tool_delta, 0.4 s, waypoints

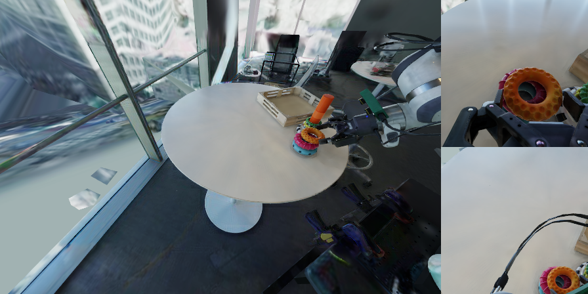R 395 389 445, -78 57 26, 33 1 95, 88. Camera 466, 1 72 69, 100 -2 0

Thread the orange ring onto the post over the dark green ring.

R496502504500499499500
